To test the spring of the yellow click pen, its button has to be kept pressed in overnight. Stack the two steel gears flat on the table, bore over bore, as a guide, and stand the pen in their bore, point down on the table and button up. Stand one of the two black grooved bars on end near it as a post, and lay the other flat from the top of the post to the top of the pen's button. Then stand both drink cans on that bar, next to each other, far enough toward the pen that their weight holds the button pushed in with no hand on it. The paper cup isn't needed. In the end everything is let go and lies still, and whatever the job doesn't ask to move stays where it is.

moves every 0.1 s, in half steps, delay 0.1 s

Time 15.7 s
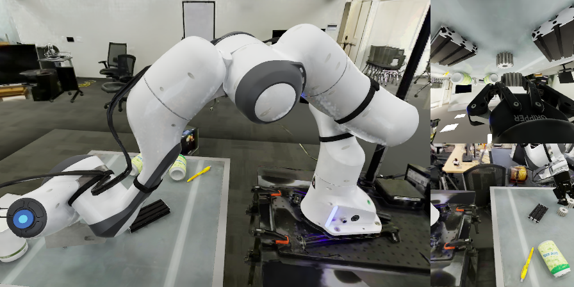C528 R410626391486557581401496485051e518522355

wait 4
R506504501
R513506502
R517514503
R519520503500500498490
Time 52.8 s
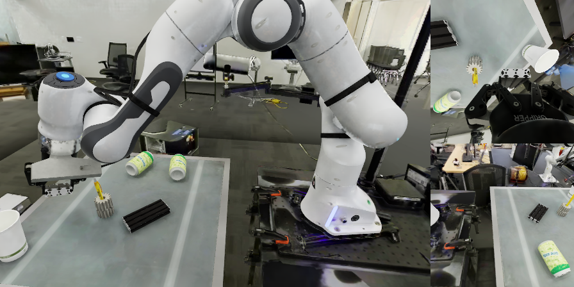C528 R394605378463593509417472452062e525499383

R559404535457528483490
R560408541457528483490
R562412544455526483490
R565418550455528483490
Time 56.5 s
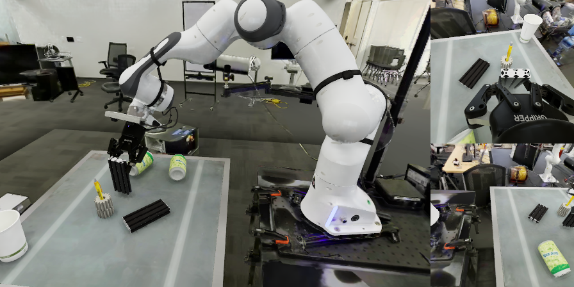C528 R421616412473572436407496536062e533504421

R498498498
hold
hold
hold
hold
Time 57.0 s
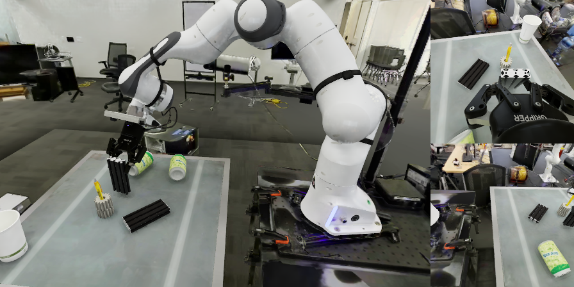C528 R421616412472572436407496536062e533504420

R497500494
R496502490
R494502487
R494502487
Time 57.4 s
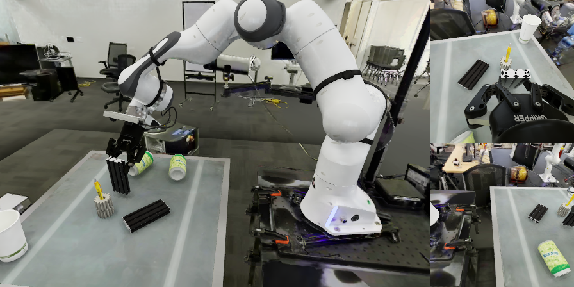C528 R420616411472572436407497537062e532504420

R494504487
R497504492
R497502496
hold
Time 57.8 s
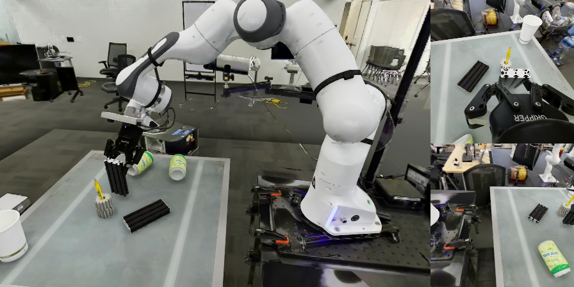C528 R419616409473572436407497537062e532504419

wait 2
R502508500498502498490
R504514497
R506520497
R507522495497500496490
R507520495
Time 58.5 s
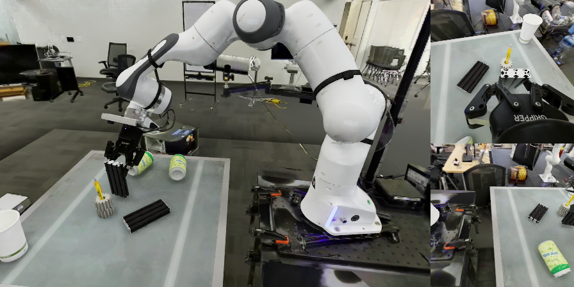C528 R420618409473572436407498538062e532505420

R507516495
R506512497
R506510497498498498490
R504508497
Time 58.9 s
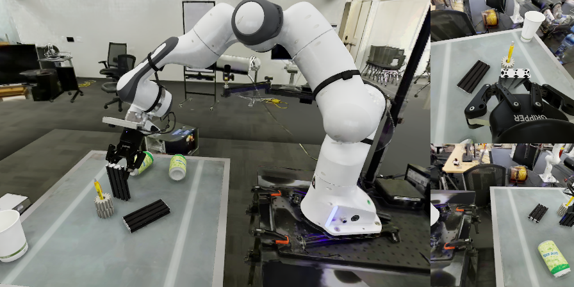C528 R420620409473571435407500538062e531506420

R506510497
R506510497
R506510497
R506510497498498498527
R506510497498498498527
R506510497500498498527
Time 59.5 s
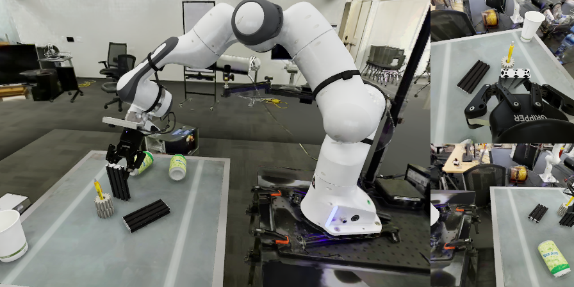C528 R421621408473571435407500538068e531506420

R504508497500498498520
R502500500500498500512
R500496502
R502494502
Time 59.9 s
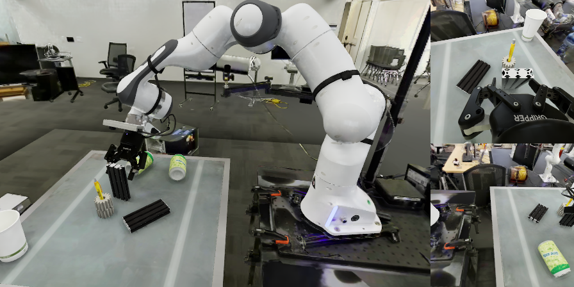C528 R421622408474571435407501538089e530507420

R502496502
R504498501
R504498501
R504498501
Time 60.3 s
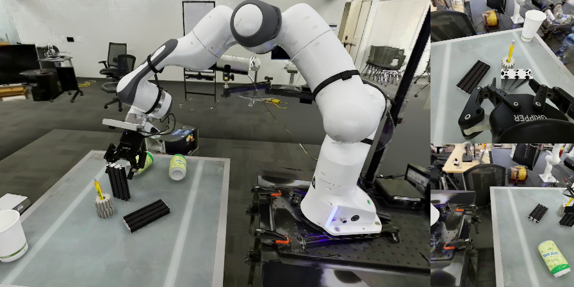C528 R421622408474571434407501537089e531507420

R504498501
R504498501
R511496506
R518492511
R526482524
R533474537
R537464551
R541458560
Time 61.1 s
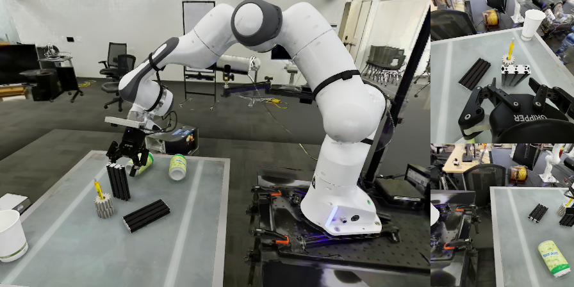C528 R422620413474571435407500537089e532505421

R540464554
R534470543
R542462531504506497500
R549452524505512495500
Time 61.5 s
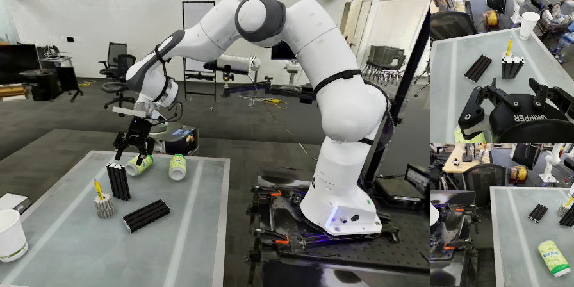C528 R426615421474571435407500538089e535502422

R561450490509520492500
R568452456510526490500
R570458431512532490500
R573472417514534489500
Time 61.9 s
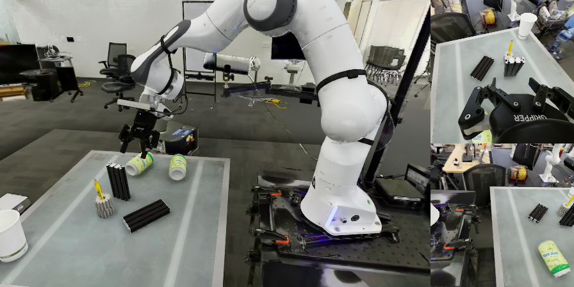C528 R432608420471574439410501545089e541493417

R578482410516536489500
R581490413516536489500
R583498417518538489500
R586504422518538487500
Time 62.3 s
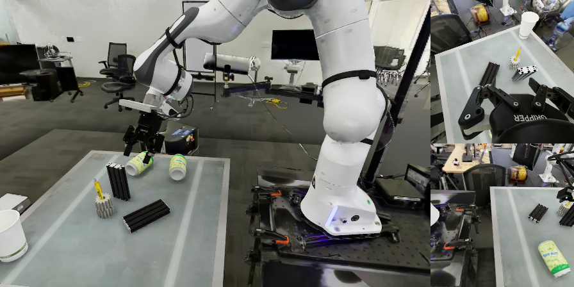C528 R439606406466578448418502557089e548483406

R585508427516538489500
R580526434516536489500
R573544441516534489500
R565552450514530489500
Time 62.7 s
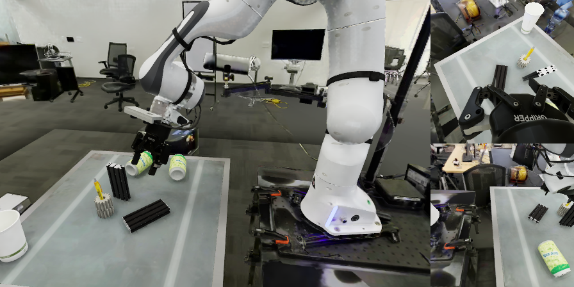C528 R447609395463583459427501568089e553478397

R543562466511524492500
R525560482509520494500
R509558494508516497500
R502554500506512497500
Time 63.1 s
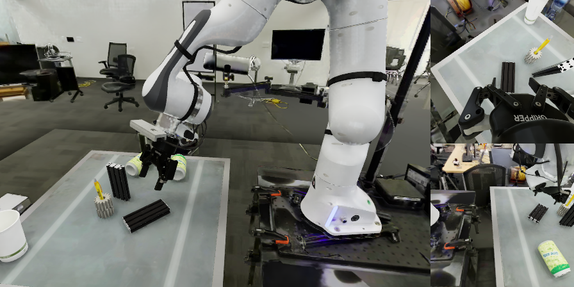C528 R452616389462586465433501574089e552478395

R498550500504508499500
R492542501504506501500
R488536500504504501500
R488532500
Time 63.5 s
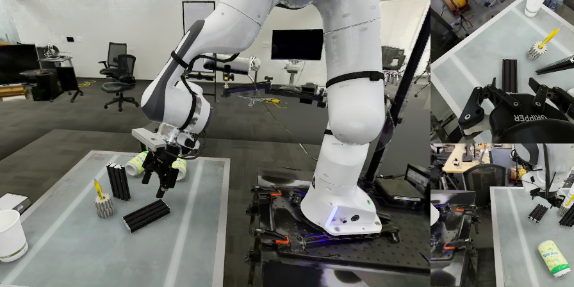C528 R453622389463587467435501576089e548480396

R487530498
R490524500
R490524500
R490524500
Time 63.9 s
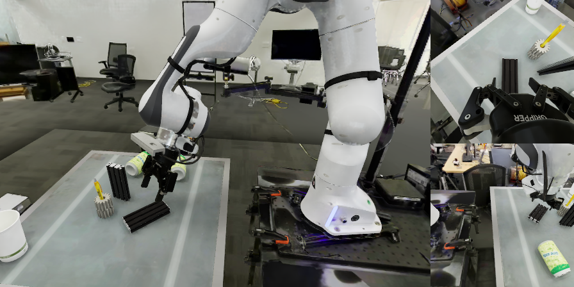C528 R452625389463587467435502576089e545482397

R492520499
R494516501
R494512501
R496510501
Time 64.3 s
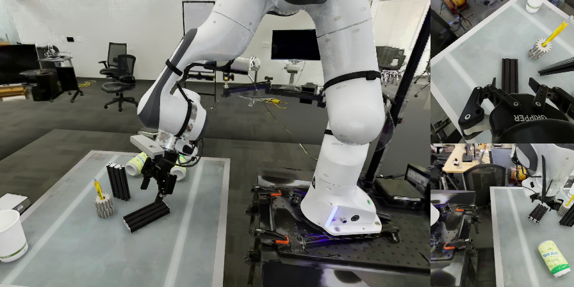C528 R451626388463587467435502576089e544483398

R496508501
R496508503
R498508500
R498506502
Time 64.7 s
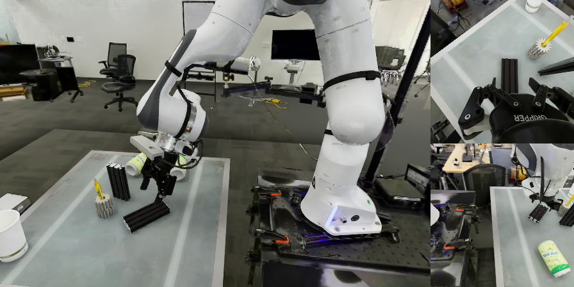C528 R451627388462587468436500576089e543483398

R498502502
R499500504
R499498504
hold
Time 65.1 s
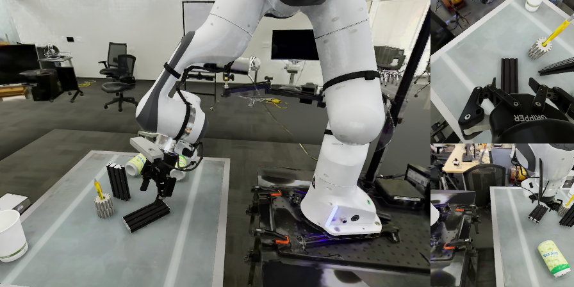C528 R451627388462587469436500577089e543484398

hold
hold
hold
hold
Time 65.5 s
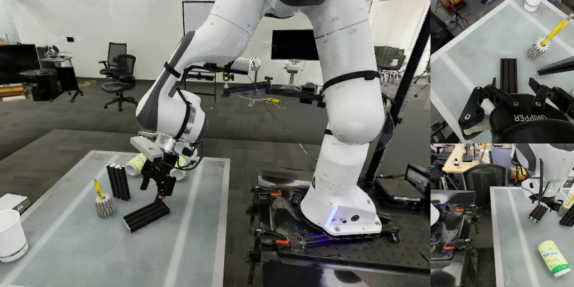C528 R450627389462587469436499577089e542484399

R499516496
R497532492
R492552491
R488566492
R486566492
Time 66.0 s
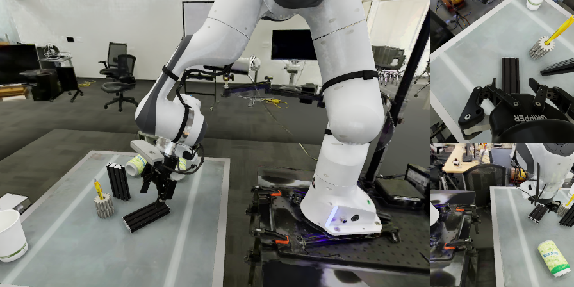C528 R451632387462587468436500577089e540487400

R485562494
R486548498
R486534500
R488520502
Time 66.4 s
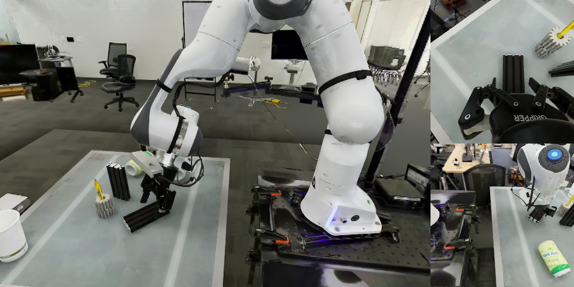C528 R450640386463587468436500576089e535492404

R490512502
R494506503
R496502503
hold
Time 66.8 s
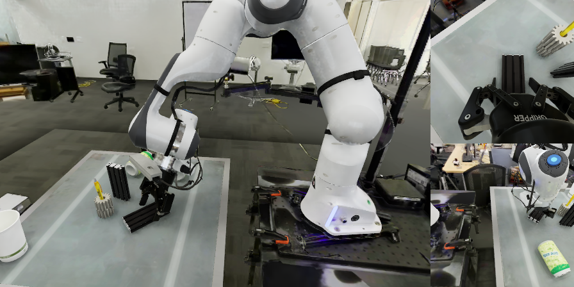C528 R449641386462587468436500577089e533494405

hold
R498502502500502500460
R500502502500502500460
R500502502500500500460
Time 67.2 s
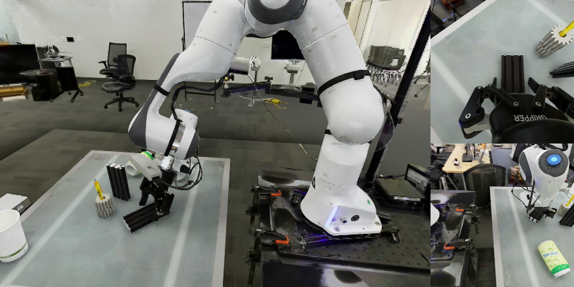C528 R449641386462587468436500577081e533494405

R500502502500500500460
R500502500500500500460
R502496500500500500460
R502496500500500500460
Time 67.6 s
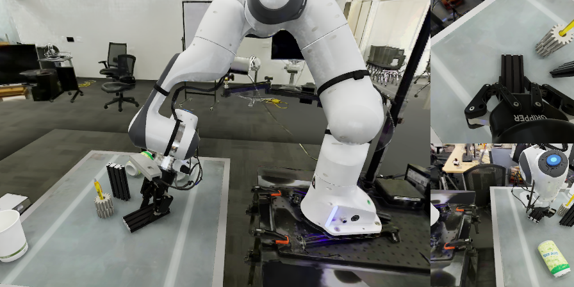C528 R449641386462587468436500577061e533494405

R502496500500500500460
R502496500
R502496500
R502496500
R502496500
R502484500
R502472500
R500438500500496502490
R498404500500492502490
R494366499498484500490
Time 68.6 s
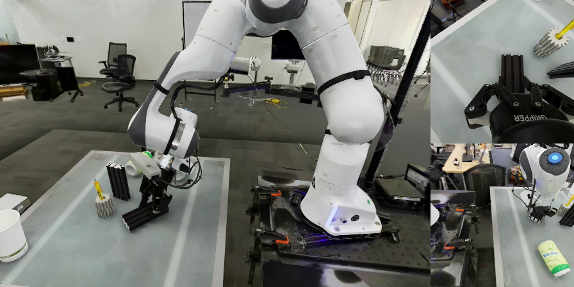C528 R447638387461586468435499576061e535493404

R496342499498478498490
R494330501497476496490
R492328501499474496490
R485336505499474496490
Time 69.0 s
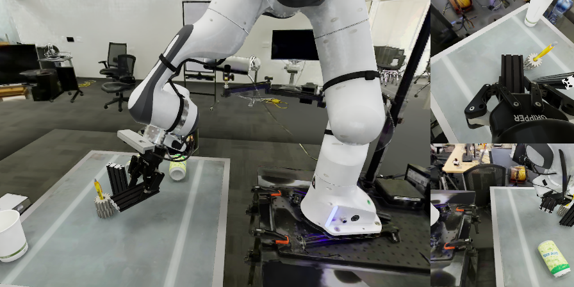C528 R441615388463585463426497567061e545482398

R473346509499474494490
R452358514499474494490
R436368519499474494490
R413388525497474494490
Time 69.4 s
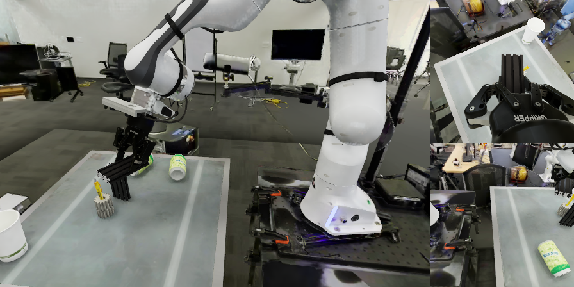C528 R434592390467584458417495555061e552478395

R398406530497474494490
R396462530499478494490
R399516529499482492490
R417552524498486490490
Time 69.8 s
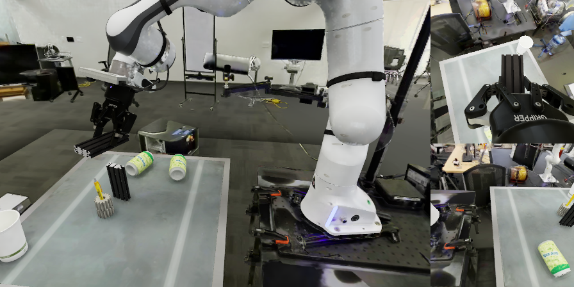C528 R421579394470584454411493544061e548481398

R444578516498488490490
R467582508501490492490
R485574505501492492490
R492556503503494493490
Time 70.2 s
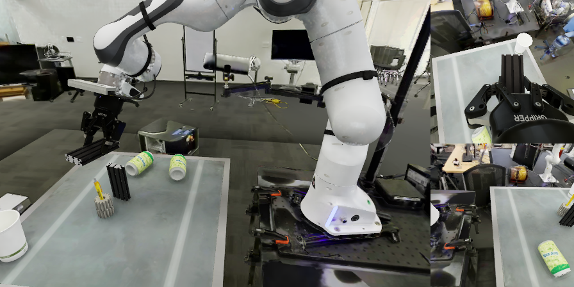C528 R414590396474583451409496541061e539488402

R495544505505496495490
R495536505506496497490
R495532505506496497490
R497530505506498497490
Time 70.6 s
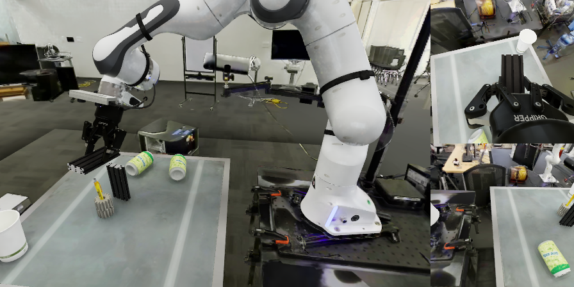C528 R414595396476583450408497540061e536491404

R497530505506498497490
R497526505506498497490
R497526505506498497490
R497526505506498497490
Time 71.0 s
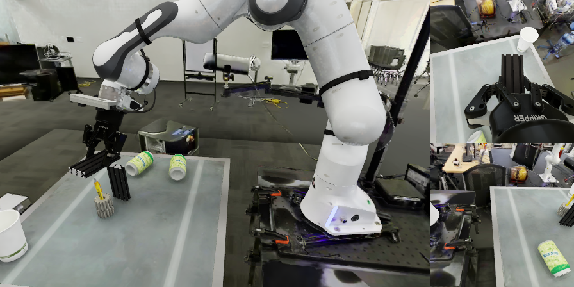C528 R414598396476583450408497539061e535492404

R497524505506498497490
R497520505
R497514505
R497512505
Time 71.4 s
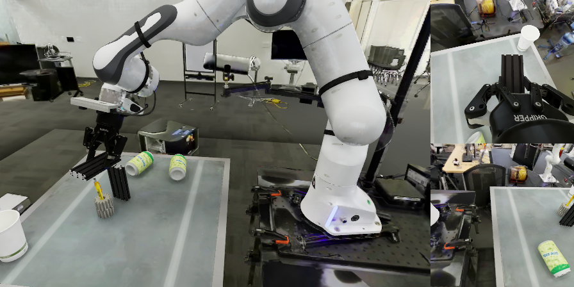C528 R414600396476583450408497539061e534493404

R497510505
R499508504
R500506502
R500504502
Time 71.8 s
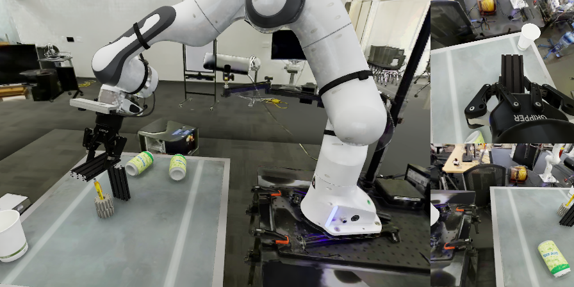C528 R414601396476584451408496538061e533493404

hold
hold
hold
hold
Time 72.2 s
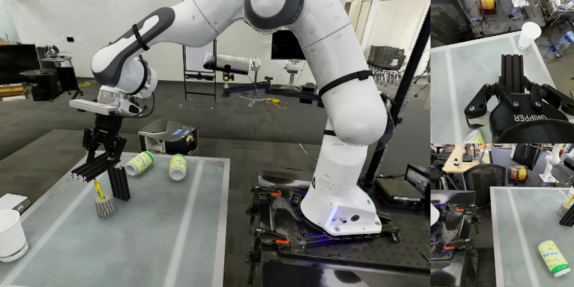C528 R413601397477585452408496538061e533494404

R504498497
R504498497
R504498497
R504498497
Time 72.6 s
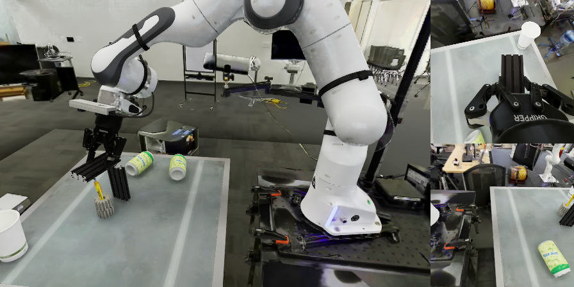C528 R413601397477585452408497539061e533494404

R504498497
hold
hold
hold
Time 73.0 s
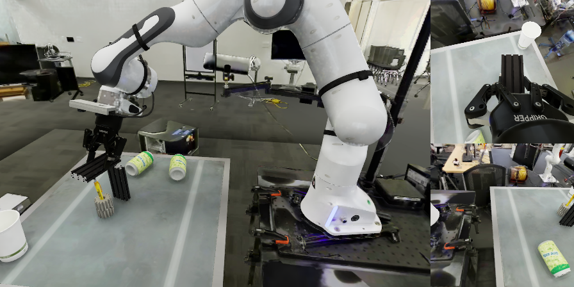C528 R414601396477585452408497538061e533494404

hold
R502504500
R504510499498500498490
R506516499
R508522499497500496490
R508524499
R506524499
R506520501
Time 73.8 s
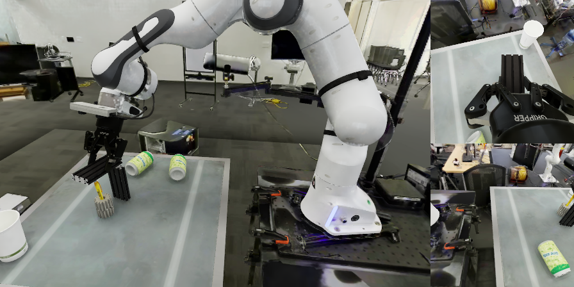C528 R415604396479585451408499538061e532495404

R504518501500502498490
R504514501
R502512502
R502512502
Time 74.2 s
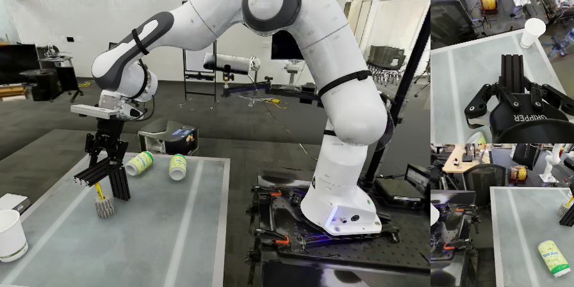C528 R415605395479585451408500539061e532495404

R502510502
R502510502500500500527
R502508502500500500527
R502508502500500500527
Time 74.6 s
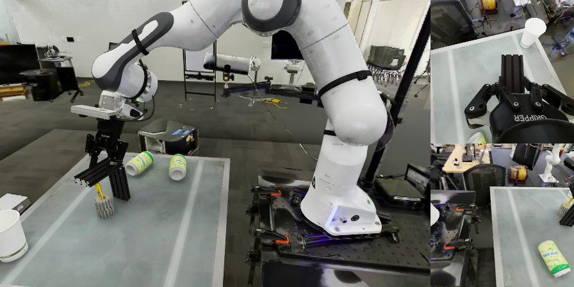C528 R415605395480585451408500539068e532495404

R502508502500500500520
R502508502500500500512
R502508502
R500506502
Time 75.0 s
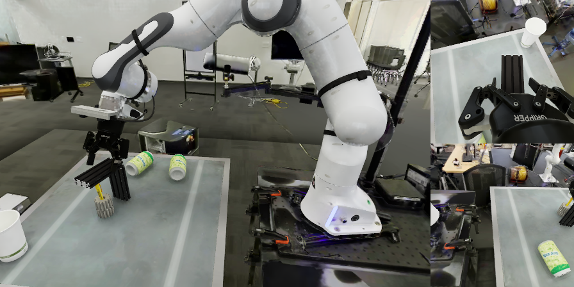C528 R415606395480585451408501539088e532495404

R500504502
hold
hold
hold
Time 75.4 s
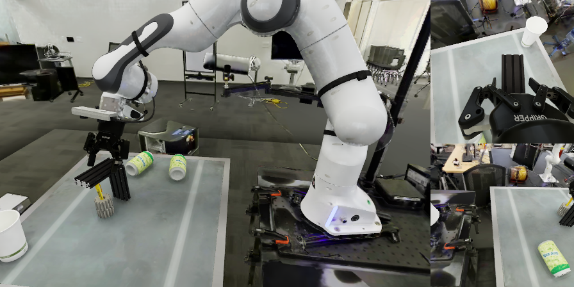C528 R415606396480585451408501539088e532495404

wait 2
R502494502
R507490505
R512480510
R515470514
R519456519
R524446522
R528446520502498498500
